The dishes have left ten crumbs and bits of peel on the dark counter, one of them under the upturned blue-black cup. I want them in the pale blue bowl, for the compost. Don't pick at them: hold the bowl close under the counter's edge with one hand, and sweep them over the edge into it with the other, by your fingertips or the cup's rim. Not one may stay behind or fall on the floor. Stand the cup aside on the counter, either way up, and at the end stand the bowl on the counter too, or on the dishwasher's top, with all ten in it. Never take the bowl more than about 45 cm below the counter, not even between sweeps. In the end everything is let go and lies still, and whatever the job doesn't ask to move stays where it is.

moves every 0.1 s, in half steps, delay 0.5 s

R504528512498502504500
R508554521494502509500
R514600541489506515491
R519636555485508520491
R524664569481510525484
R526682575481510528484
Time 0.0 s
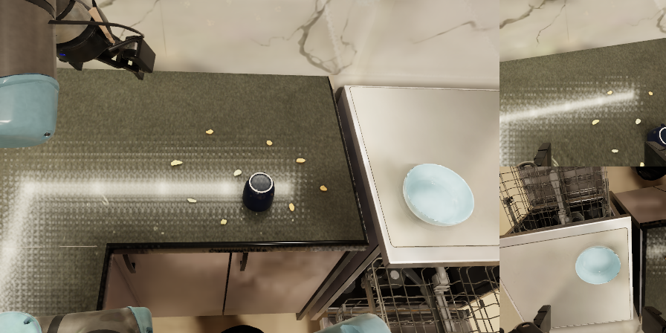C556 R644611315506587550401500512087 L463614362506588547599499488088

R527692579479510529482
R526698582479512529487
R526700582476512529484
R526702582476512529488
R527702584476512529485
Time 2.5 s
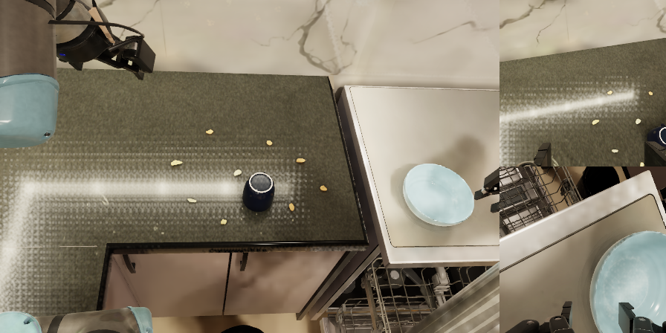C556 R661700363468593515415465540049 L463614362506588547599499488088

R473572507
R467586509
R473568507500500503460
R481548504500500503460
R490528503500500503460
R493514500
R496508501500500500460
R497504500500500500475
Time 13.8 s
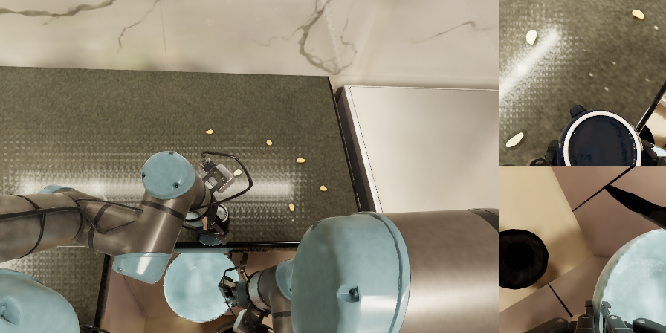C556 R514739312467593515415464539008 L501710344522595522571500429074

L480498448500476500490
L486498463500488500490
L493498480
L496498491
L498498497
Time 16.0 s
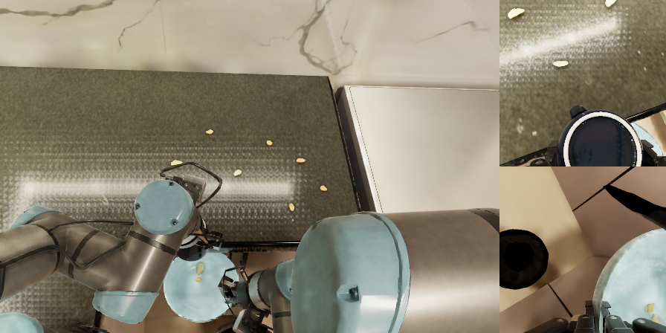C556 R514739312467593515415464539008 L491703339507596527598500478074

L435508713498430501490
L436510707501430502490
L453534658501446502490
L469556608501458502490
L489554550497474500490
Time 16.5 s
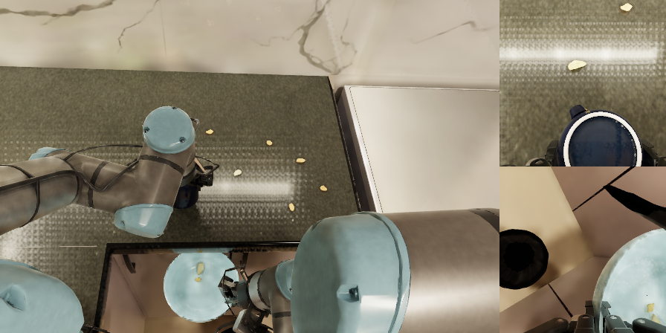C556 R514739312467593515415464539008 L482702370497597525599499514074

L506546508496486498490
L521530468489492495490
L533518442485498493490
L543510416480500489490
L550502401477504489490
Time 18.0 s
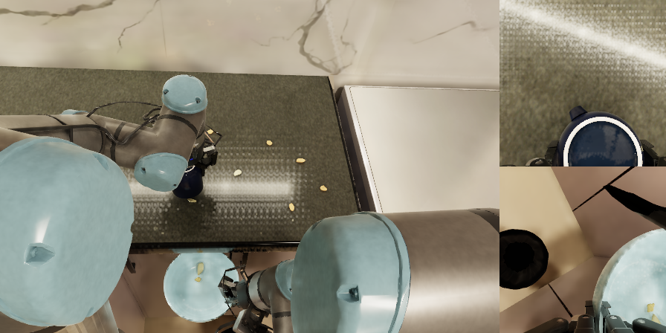C556 R514739312467593515415464539008 L486709371497600508592500539074

L525500394497518500490
L523500398496516498490
L522502399494514499490
L520502400494512499490
L520502403496508501490
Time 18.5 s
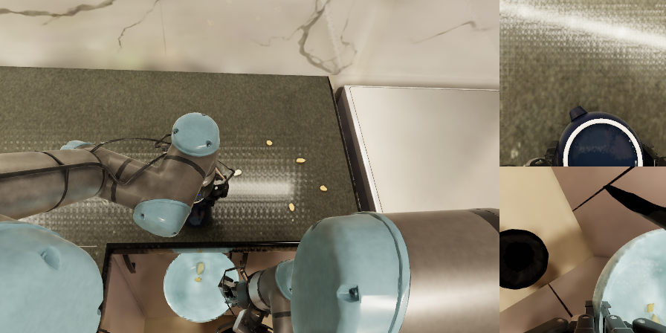C556 R514739312467593515415464539008 L492710353497599512596500526074

L517500407497504500490
L514500429
L508500453
L505500472
L502500486
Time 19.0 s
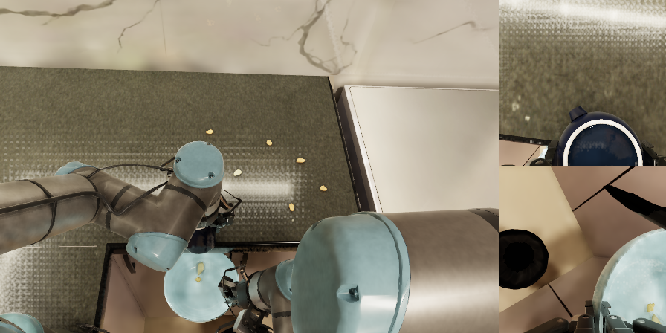C556 R514739312467593515415464539008 L495710339498599510598500519074

L501500492
L501502494
hold
hold
hold
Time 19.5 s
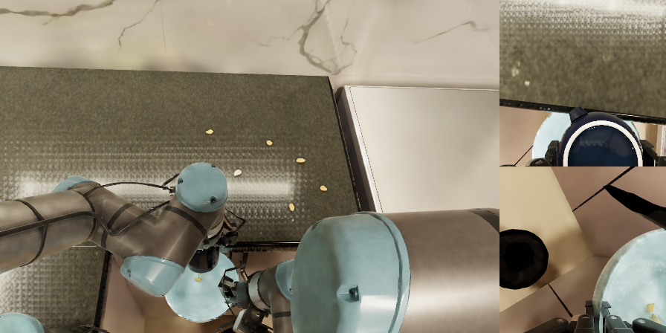C556 R514739312467593515415464539008 L497710329498600509598500518074

hold
hold
L499470513
L499442523
R525500487 L495440577498494501490
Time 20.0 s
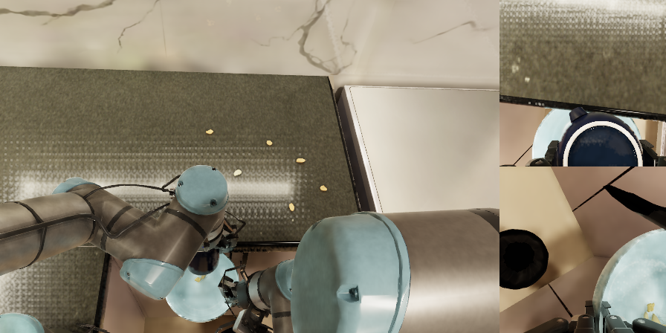C556 R514739312467593515415464539008 L497710329498600509598500518074

R550500474 L494446627499490498490
R581500465 L492464669499486498490
R600500458 L490480698499484498490
R615498465 L488490712498484501490
R624498474 L487496720498484501490
R627498486 L486500723498484501490
R630500494 L486502726500484500490
R632500500 L486502726500482500490
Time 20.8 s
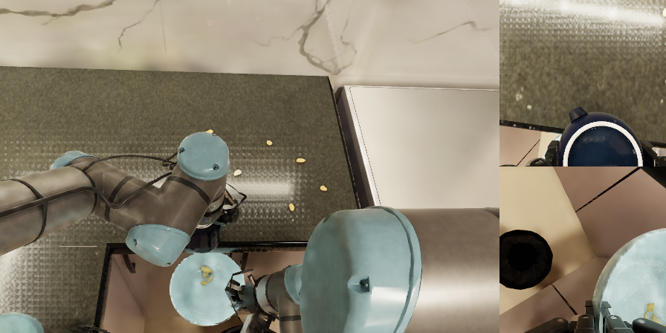C556 R521739308468593515415464539008 L497702344498600508597500522074

R633500504 L487502727499482498490
R632498510 L489502726499482498490
R631498515 L489502726497482500490
R629498524 L489510716498482501490
R631500532 L489518706498484501490
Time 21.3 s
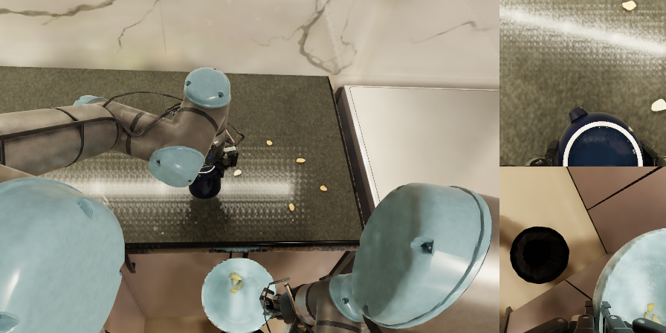C556 R540739306468593515415464539008 L496702377498600508595500531074

R630500538 L494538651500488500490
R631500540 L499554599500492500490
R623500538 L506550540496494498490
R614498537 L515540497493496497490
R583498527 L527524462489498495490
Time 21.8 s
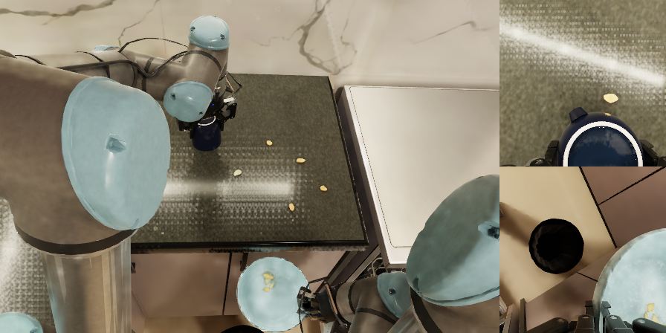C556 R558739308467593515415464539008 L494702408497600507592500539074

R555498520 L534514437485498493490
R531500510 L544508413485496493490
R516500506 L550502401488494494490
R508500501 L554498393485488493490
R504500499 L558494388483482490490
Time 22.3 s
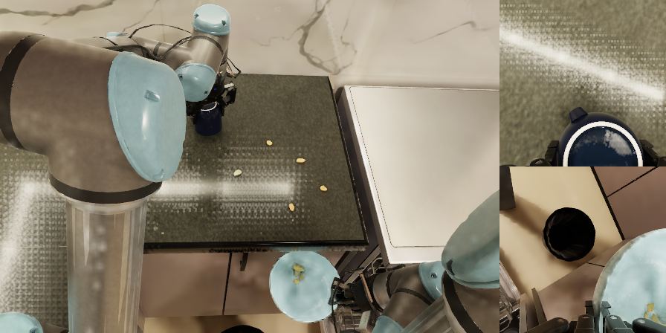C556 R578739314467593515415464539008 L495709421498600505590500543074

L564494389483474490490
L566494389483468490490
L571494393487458492490
L576496397491452494490
L581498403500444500490
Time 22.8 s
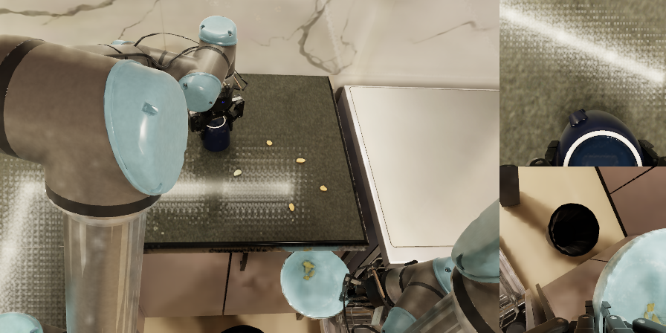C556 R581739315467593515415464539008 L502710407502600497589500546074

L587500409507440507490
L592500415507442507490
L598500421505446504490
L602498426499458498490
L606496428494466492490
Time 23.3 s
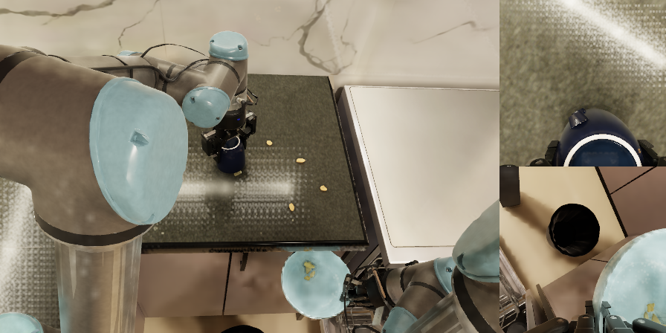C556 R582739315467593515415464539008 L513710391507599491578500563074

L607494429491482487490
L607494429488494484490
L607496429491510487490
L606496428492522489490
L601500421498534497490
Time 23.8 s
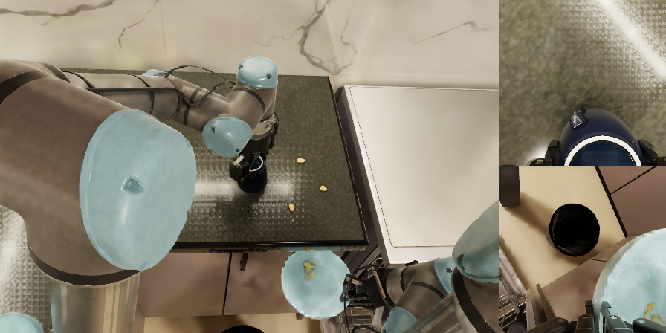C556 R582739315467593515415464539008 L527710378507600495558500582074

L597502419502546503490
L590502412506554505490
L585504408506560505490
L575502408504560502490
L566502409501560502490
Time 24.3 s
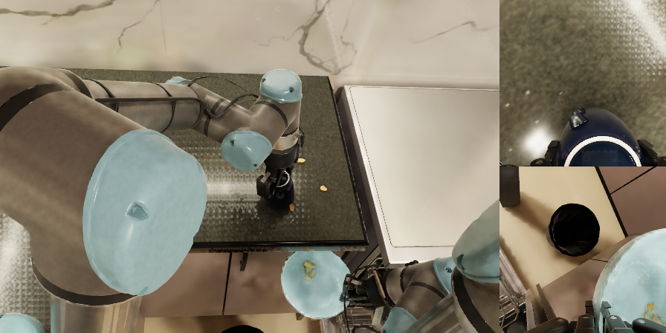C556 R582739315467593515415464539008 L543709367514599490559500580074

L555500412497558500490
L548500412497556500490
L541500412497554500490
L537500410496552498490
L534500413496538498490
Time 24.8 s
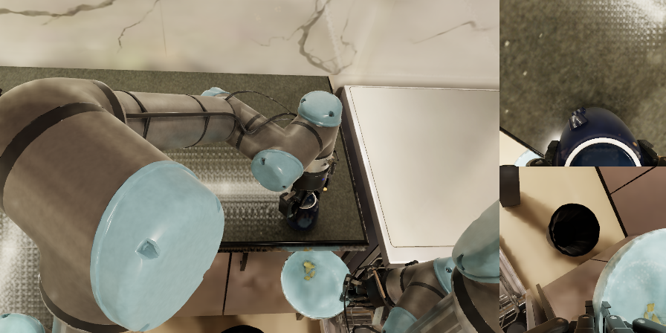C556 R582739315467593515415464539008 L556710354509599489580500560074

L529500413496526498490
L523498435497514500490
L513498456497508500490
L507498475
L504498488
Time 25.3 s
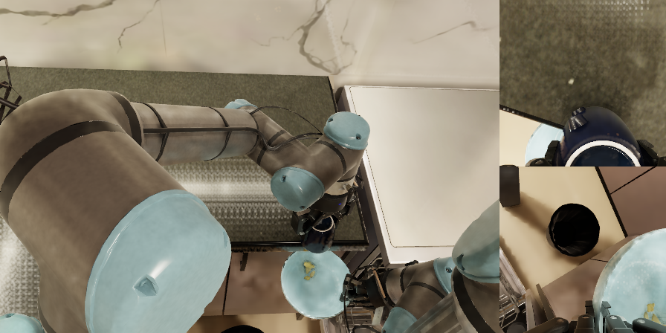C556 R582739315467593515415464539008 L563710340506599485594500535074

L501498494
L500498497
hold
hold
hold
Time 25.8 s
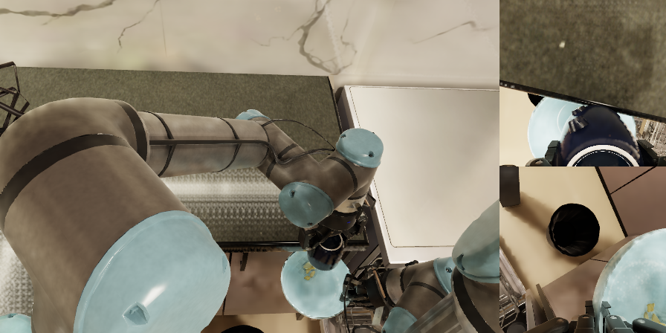C556 R582739315467593515415464539008 L566710333505598483596500530074

hold
hold
hold
L495470511500496500490
L491442521500494500490
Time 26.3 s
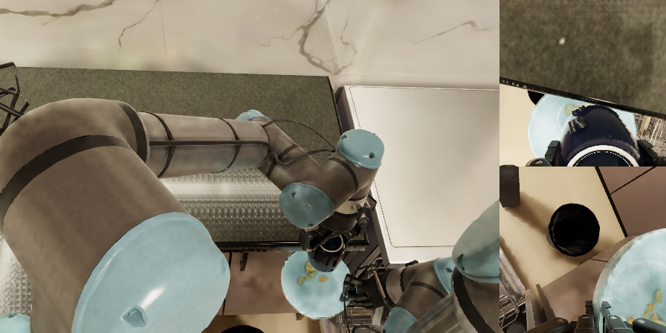C556 R582739315467593515415464539008 L566710332505598483596500529074

L472440571502480499490
L453448617502470499490
L434466657500458497490
L424482684500452497490
L416490697498448497490
L414498703498446497490
L411502707495446496490
L410504708495446496490
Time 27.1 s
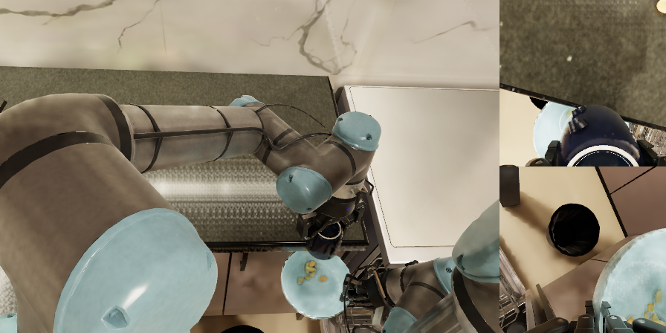C556 R582739315467593515415464539008 L563704339506598484594500535074

L410504708495446496490
L410504708495446496490
L410506708495446496490
L410506708492446496490
L427528674492454496490
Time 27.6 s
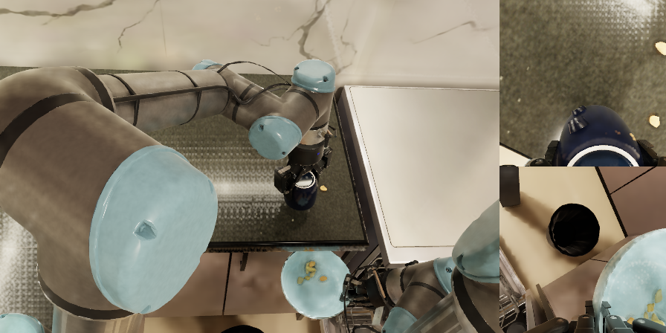C556 R582739315467593515415464539008 L550701372513598486579498561074

L446550641493460497490
L475556589495474496490
L498554546495484496490
L529540509494490492490
L550526484495496489490
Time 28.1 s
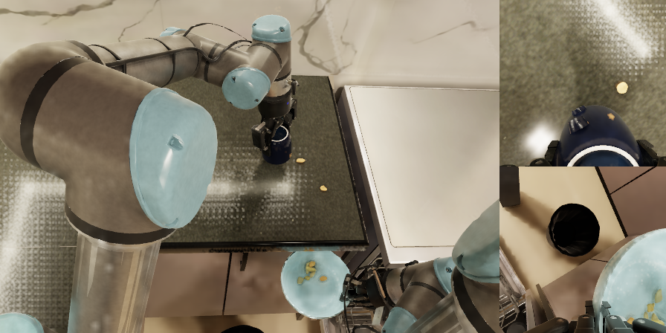C556 R582739315467593515415464539008 L536702403519597487559499581074

L573514465489500481490
L590506451484504474490
L599504440485514476490
L604502432486522480490
L604502426492532489490
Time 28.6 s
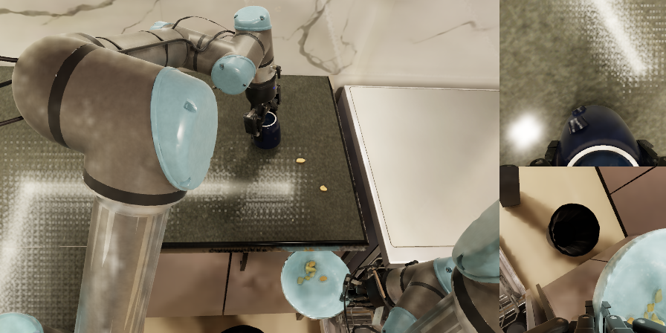C556 R582739315467593515415464539008 L534708413522597487550500586074

L603504420495540493490
L596504415495550496490
L593504410495558496490
L584504404494568495490
L578504399492574496490
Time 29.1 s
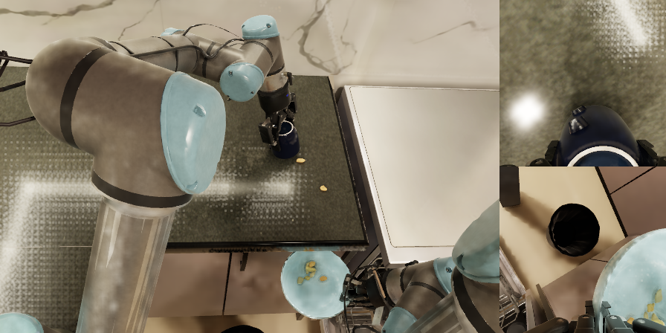C556 R582739315467593515415464539008 L549709404532592479555500583074

L565504391492588496490
L554504386493600497490
L538508380501612502490
L524510378510622503490
L505510376508618501490
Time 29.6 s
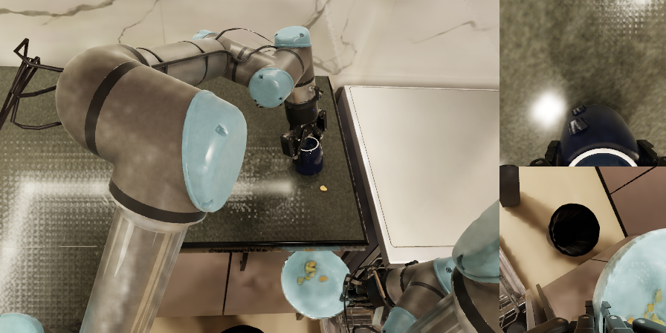C556 R582739315467593515415464539008 L563709391527591468577500564074

L492508374506612501490
L482506373501590502490
L473502375498570501490
L469500380496544501490
L469500387496524501490
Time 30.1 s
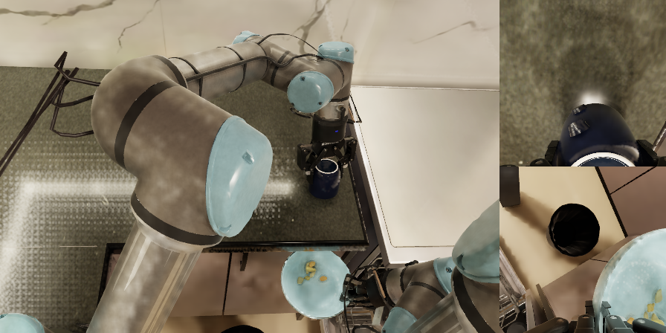C556 R582739315467593515415464539008 L570709374506591459599500514074

L473500392496502501490
L476500397496488501490
L481500401496472501490
L485500403496462501490
L487500406496466501490
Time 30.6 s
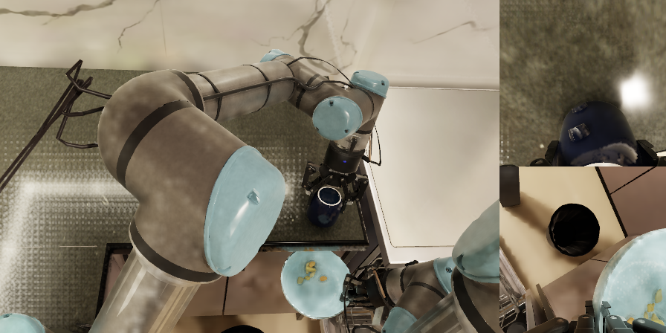C556 R582739315467593515415464539008 L567710355490591460597500475074

L490500406496476501490
L492500430496486501490
L495500452498492501490
L498500472
L500502486
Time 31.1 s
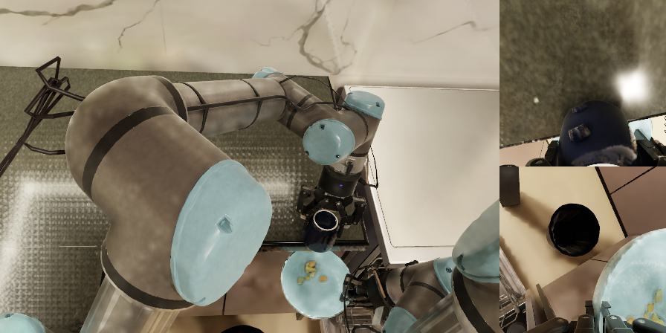C556 R582739315467593515415464539008 L563710340494590457599500485074

L500502493
hold
hold
hold
hold
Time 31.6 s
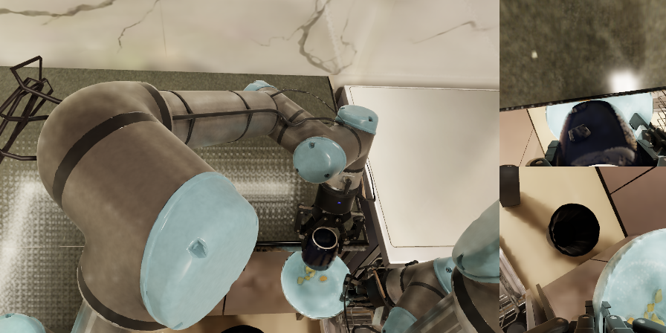C556 R582739315467593515415464539008 L562710331496590456600500491074

hold
hold
hold
R501500480 L492472506
R503500459 L484444512
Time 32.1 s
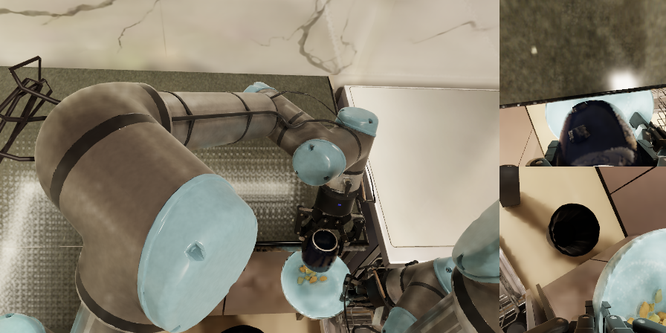C556 R582739315467593515415464539008 L562710331496590456600500492074

R502486447 L437442539504502499490
R504472443 L394448565509500499490
R502448454 L355466586512500499490
R501428470 L328482600513500498490
R500414483 L314492607513500498490
R499406491 L306498610513500498490
R499404496 L303500613514500500490
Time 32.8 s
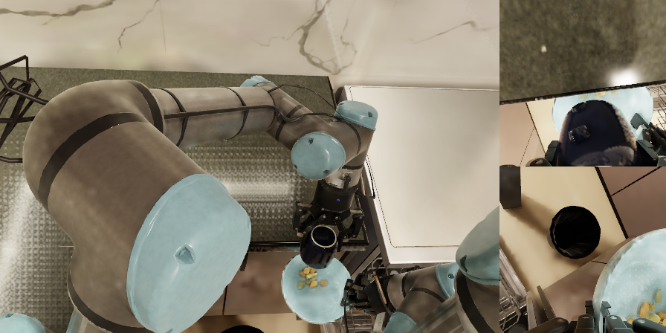C556 R582738310467593515415464539008 L558704334496590457600500491074

R499404498 L301502614514500500490
R499428498 L301502614514500500490
R499452498 L301502614516500498490
R499472498 L328522597513500498490
R500486500 L356542580512500499490
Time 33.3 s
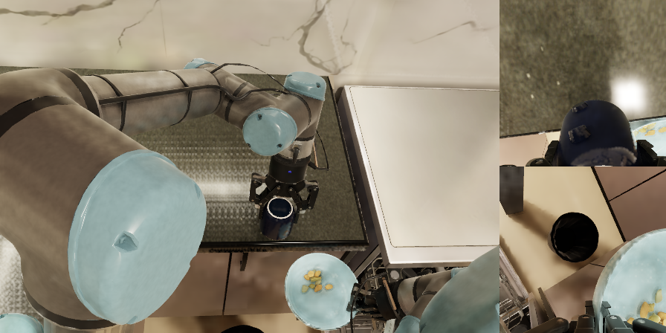C556 R582727307467593515415464539008 L532702349497593463600500491074

R500492500 L400552553507500500490
R501496502 L437554532
L466544517
L481530508
L491518504
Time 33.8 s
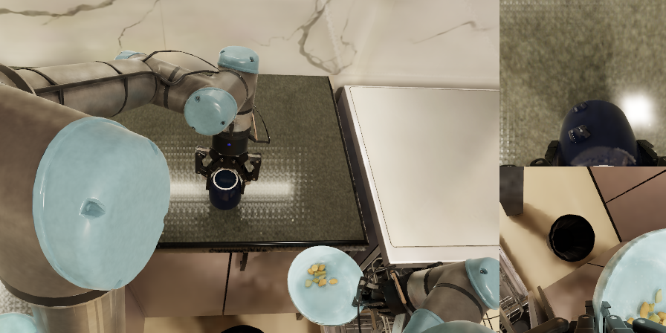C556 R582718307467593515415464539008 L504704366498595470600500491074

L496510501
L498504501
hold
hold
hold
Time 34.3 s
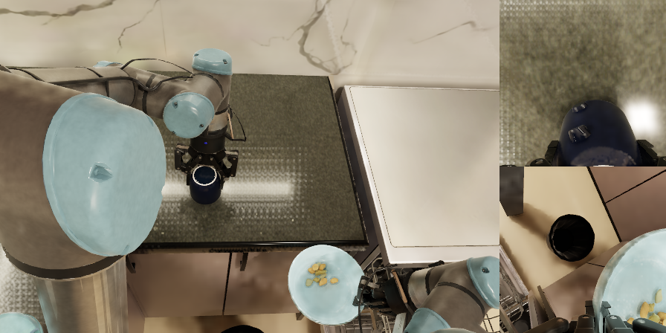C556 R582718307467593515415464539008 L496710370498596472600500491074

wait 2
R500470500 L500498500500500500514
R498438501 L500500500500500500514
R496404532 L501476502500500500514
R493380563 L500452503500500500514
R488400611 L500410507500500500514
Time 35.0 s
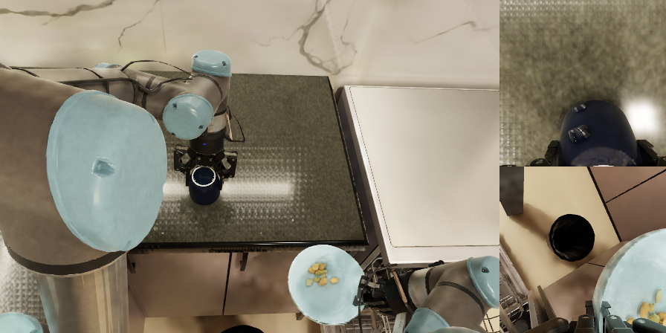C556 R582718307467593515415464539008 L496711370498596471600500491074

R483426649 L499378508
R479456679 L489358508
R477480695 L479350508
R476494705 L471366504
R477502710 L465386503
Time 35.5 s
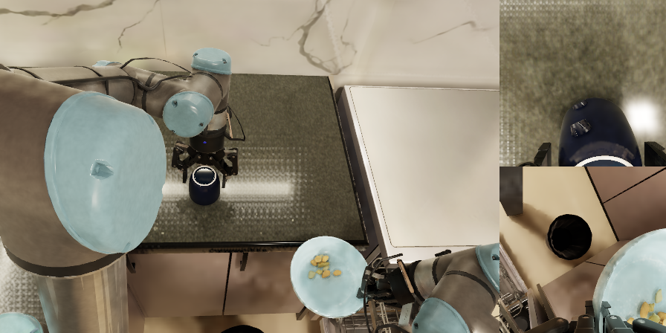C556 R582706312468593515415464539008 L496708370497596471600500491088

R479526681 L473420500
R481548653 L481450501
R486556605 L490472500
R492558565 L496486501
R495542535 L497494500
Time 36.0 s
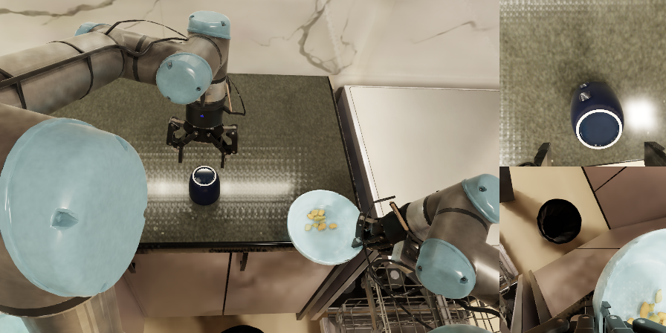C556 R579701336468593515415464539008 L494689371497596471600500491088

R497528517 L498496501
R499514508
R499506506
hold
hold
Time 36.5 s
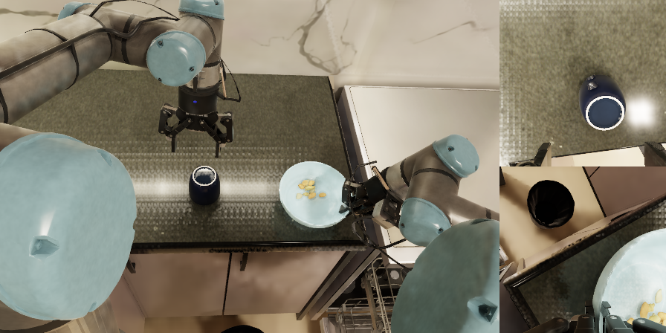C556 R577708357468593515415464539008 L491681371497596471600500491088

hold
hold
hold
hold
hold
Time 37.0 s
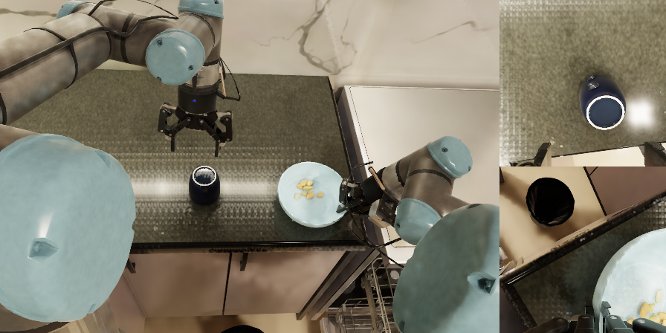C556 R577710358467593515415464539008 L491681371497596471600500491088

R500500497500500500520
R500500497500500500520
R500498497500500500520
R502496499500500500520
R511468495500500500531
R522440489500500500515
R530398486500500500540
R534364486500500500540
R532360487500500500540
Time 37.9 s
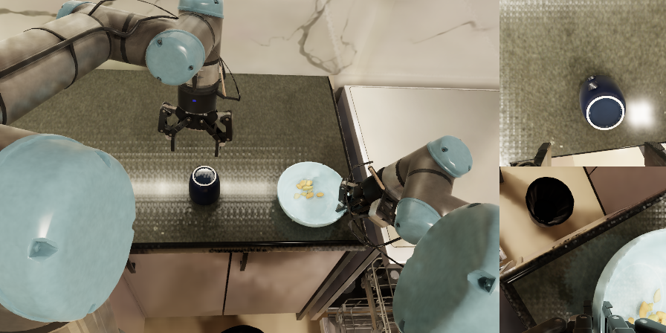C556 R577710358467593515415464539019 L491681371498596471600500491088

R526366489500500500540
R519402492500500500537
R511436495500500500522
R508464497500500500517
R504482499502500499509
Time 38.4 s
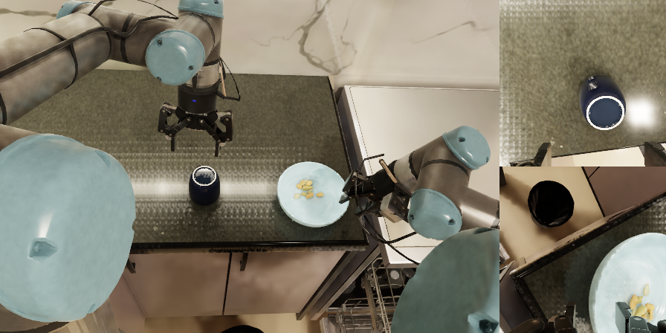C556 R580697357467593515415464539050 L491681371497596471600500491088

R503490500
R503496500
hold
hold
hold
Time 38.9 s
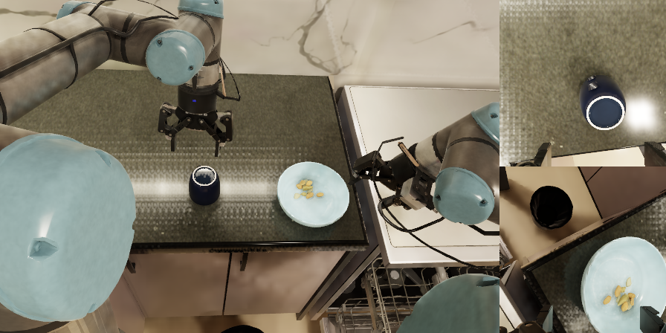C556 R582686355467593515415464539086 L491681371497596471600500491088

hold
hold
hold
hold
hold
hold
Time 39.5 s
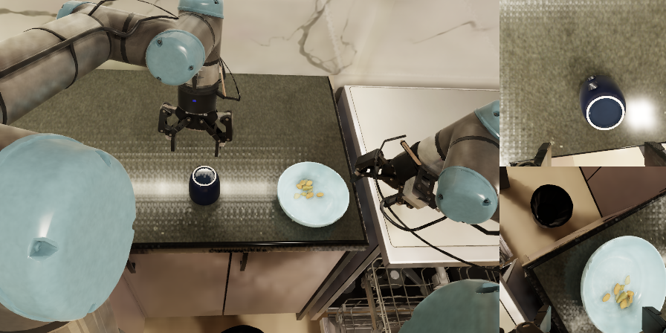C556 R583684356468593516415464539087 L491681371497596471600500491088

hold
hold
hold
hold
hold
hold
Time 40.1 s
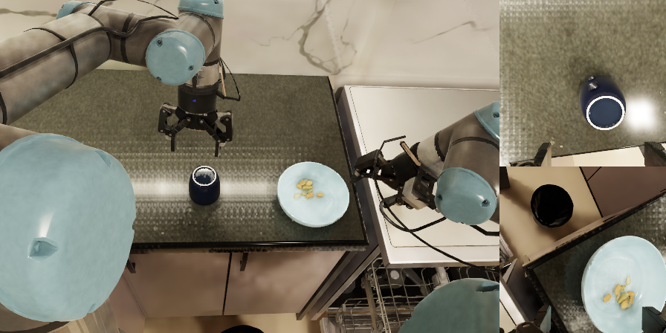C556 R583685356468593516415464539087 L491681371497596471600500491088

hold
hold
hold
hold
hold
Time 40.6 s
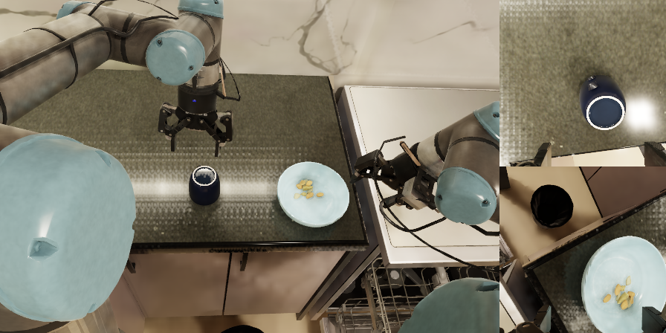C556 R583685355468593515415464539087 L491681371497596471600500491088

hold
hold
hold
hold
hold
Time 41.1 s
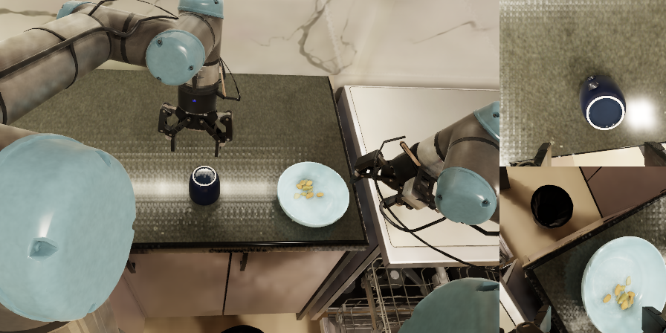C556 R583685355468593515415464539087 L491681371497596471600500491088

done
